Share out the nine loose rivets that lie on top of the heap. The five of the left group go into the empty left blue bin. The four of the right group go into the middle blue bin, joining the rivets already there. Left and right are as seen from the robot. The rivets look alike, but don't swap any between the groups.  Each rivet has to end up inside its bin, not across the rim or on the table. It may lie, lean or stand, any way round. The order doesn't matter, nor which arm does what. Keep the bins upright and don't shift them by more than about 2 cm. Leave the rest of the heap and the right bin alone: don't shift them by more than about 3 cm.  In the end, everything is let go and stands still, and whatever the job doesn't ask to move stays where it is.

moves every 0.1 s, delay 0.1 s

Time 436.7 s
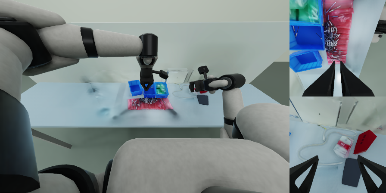C546 R592590362510566574598482503089e595596263 L505581341500600500503500400011e444509290

hold
L498513504500500500540
L495528508500500500540
L495524506500500500528
L496525504500504500508
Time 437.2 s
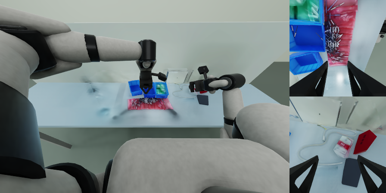C546 R592590362510566574598482503089e595596263 L503589342500600499504499400051e443513291

L498526508501509500500
L496522506500506500500
L497521501499505500500
L500518503501506499500
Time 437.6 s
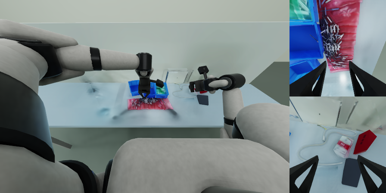C546 R592590362510566574598482503089e595596263 L502596344500600499495499400051e442517292

L498519504501506500500
L498519500500504500500
L500513502
L501510501
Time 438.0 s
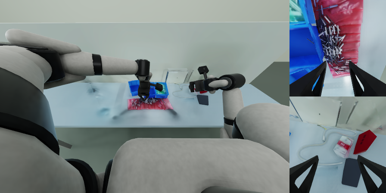C546 R592590362510566574598482503089e595596263 L502603345501600501488501401051e442520293

L500509500
L500508501
L500508501
L500509501
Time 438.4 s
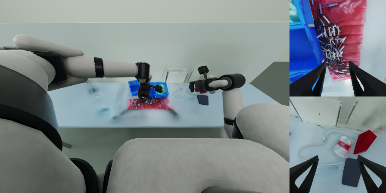C546 R592590362510566574598482503089e595596263 L502606345501600501488501401051e442522294

L500508501
L500504501
hold
hold
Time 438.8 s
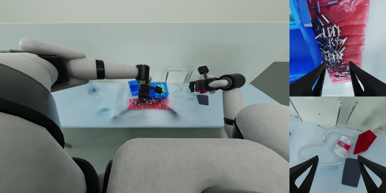C546 R592590362510566574598482503089e595596263 L502608345501600501488501401051e442523294

hold
L500504501
L500507500
L500506502
L501502506
L501499509
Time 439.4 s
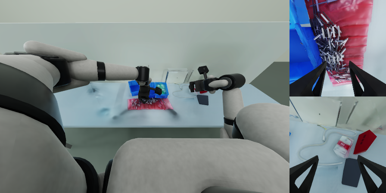C546 R592590362510566574598482503089e595596263 L502610346501600501488501401051e442524295

L502499508
L502499504
L501500500
L500502496
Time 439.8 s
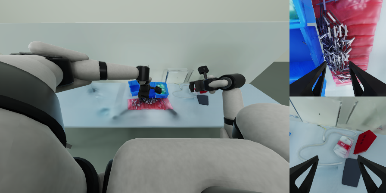C546 R592590362510566574598482503089e595596263 L502610348501600502488502401051e443524295

L500503497
L501504498
L501502500
hold
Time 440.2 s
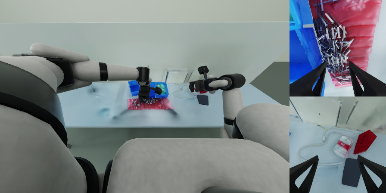C546 R592590362510566574598482503089e595596263 L502611348501600501488501401051e443525295

hold
hold
L500499500500499500495
L500499500500499500495
L500499500500499500492
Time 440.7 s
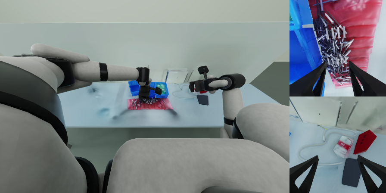C546 R592590362510566574598482503089e595596263 L502612348501600501488501401048e443525295

L499500499500499501492
L500500499500500500492
L501499500500500500492
L500499500500500500492
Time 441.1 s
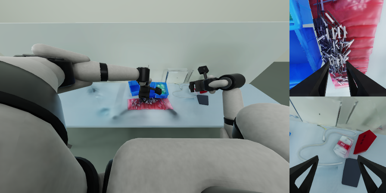C546 R592590362510566574598482503089e595596263 L502612348501600501488501401035e443525296

L500499500499500500492
L500499500500500500492
L500499500500500500492
L500499500500500500492
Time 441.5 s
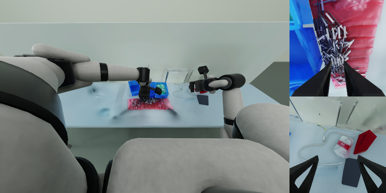C546 R592590362510566574598482503089e595596263 L502612348501600501488501401027e443525296

L499499500500500500492
L500499500500500500492
L499499500500500500495
L500499500500500500495
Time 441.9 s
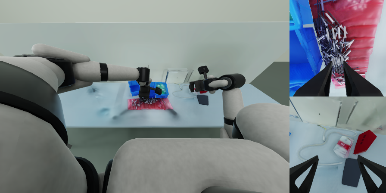C546 R592590362510566574598482503089e595596263 L502612348501600501488501401025e443525295

L500499500500500500506
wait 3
L499479501
L498458503
L492449516500494500500
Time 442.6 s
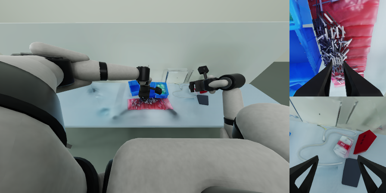C546 R592590362510566574598482503089e595596263 L502606347500600500488500401025e443523295

L486454528501488500500
L480475531500486500500
L481490530499488500500
L484498527499490500500
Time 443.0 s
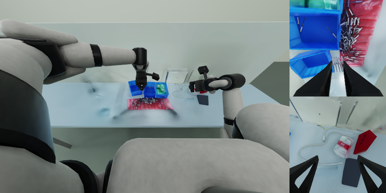C546 R592590362510566574598482503089e595596263 L495593360501600501505501400025e445517294

L487505526499491500500
L487510528500490500500
L487513526499491500500
L492521516499492500500
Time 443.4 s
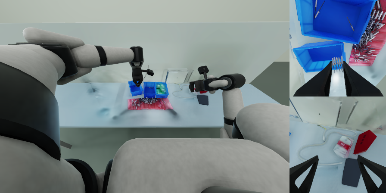C546 R592590362510566574598482503089e595596263 L488596371500600501519501402025e448521298

L498523510500493499500
L500525506500494500500
L498520506500494500500
L498513505500495500500
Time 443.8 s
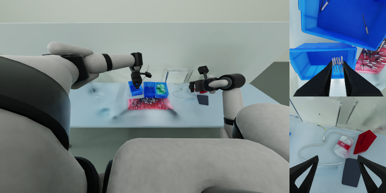C546 R592590362510566574598482503089e595596263 L487604373501600500527500404025e451526300

L499510503
L500509502
L500508502
L500507502
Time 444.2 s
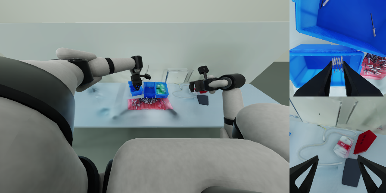C546 R592590362510566574598482503089e595596263 L487609374501600499530499405025e452530302

L500506503
L500507502
L500507502
L500504502
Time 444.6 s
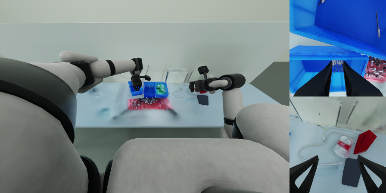C546 R592590362510566574598482503089e595596263 L487611374501600499530499405025e452531302

L500500502
L501498503
L501498503
L501498503
L501499502
L500499502
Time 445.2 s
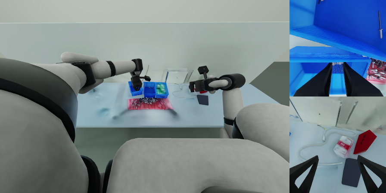C546 R592590362510566574598482503089e595596263 L487612374501600500530500405025e452532302

hold
hold
hold
hold
L500499500500500500521
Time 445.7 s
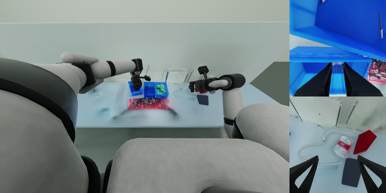C546 R592590362510566574598482503089e595596263 L487612375501600500530500405025e452532302

L500499500500500500521
L500499500500500500514
hold
hold
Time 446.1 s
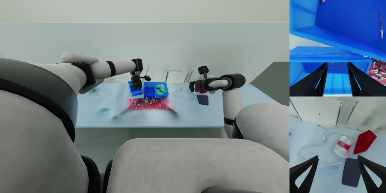C546 R592590362510566574598482503089e595596263 L486612375501600500530500405044e452532302

hold
hold
L502480499
L503461497
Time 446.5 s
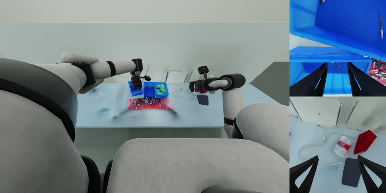C546 R592590362510566574598482503089e595596263 L487611375501600500530500405044e452529302

L512452489500502500500
L516458481500503501500
L522476473499504500500
L524488471498503500500
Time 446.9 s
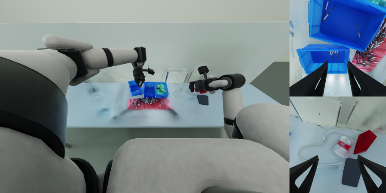C546 R592590362510566574598482503089e595596263 L495594369501600502524502403044e451522300

L517494476499502501500
L518497477499502501500
L522498475500502500500
L521500476499502500500
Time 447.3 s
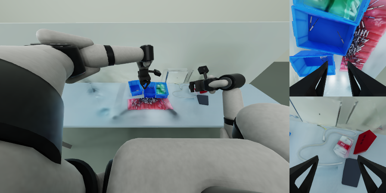C546 R592590362510566574598482503089e595596263 L503592360501600502521502402044e451521299

L522505476499503500500
L523509475499503500500
L524510474498503500500
L518515480498503500500
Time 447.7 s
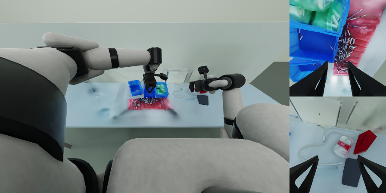C546 R592590362510566574598482503089e595596263 L512595352501600502516502401044e452523300

L511520485
L508521487498502500500
L507517488e505505503
L506511491e506499501
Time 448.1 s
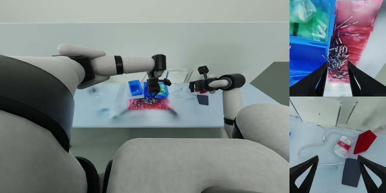C546 R592590362510566574598482503089e595596263 L516601348501600501514501401044e454527302

L503509495
L501507499
L500509498
L500510497
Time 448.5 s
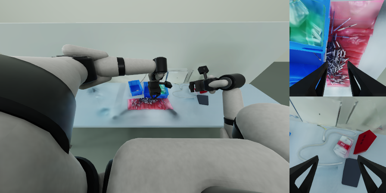C546 R592590362510566574598482503089e595596263 L517604347501600501513501401044e455528303

L499510497
L499509498
L499509498e503497500
L499506498e503495500
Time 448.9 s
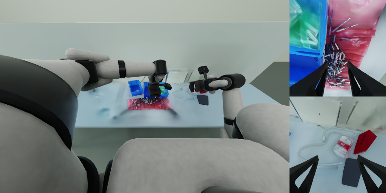C546 R592590362510566574598482503089e595596263 L517608347501600501513501401044e455530303

L499501498
L501498500
hold
hold
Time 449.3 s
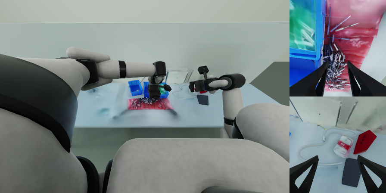C546 R592590362510566574598482503089e595596263 L517609346501600500513500401044e456529303

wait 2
L500502500
L499505500500501500500
L500507500
L499507500
L498506499
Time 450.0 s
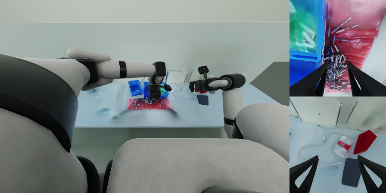C546 R592590362510566574598482503089e595596263 L517610347501600501513500401044e456529303

L499503499
Le502496500
Le502496500
hold
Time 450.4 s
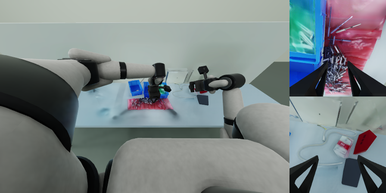C546 R592590362510566574598482503089e595596263 L517611347501600500513500401044e456530303

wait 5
L500500500
hold
hold
hold
hold
L500500500500500501495
L500500500500500500495
L500499500500500500492
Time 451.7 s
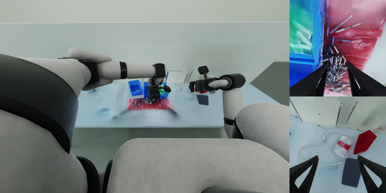C546 R592590362510566574598482503089e595596263 L517611347501600500512500401039e457529303

L499499500500500500492
L500499500500500500492
L500499500500500500492
L500499500500500500492
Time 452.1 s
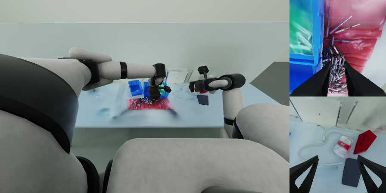C546 R592590362510566574598482503089e595596263 L517611347501600500512500401028e457529303

L500499500500500500492
L500499500500500500492
L500499500500500500492
L500499500500500500492
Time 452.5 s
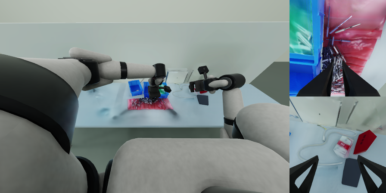C546 R592590362510566574598482503089e595596263 L517611347501600500512500401020e457529303

L500499500500500500495
L500499500500500500495
L500499500500500500506
hold
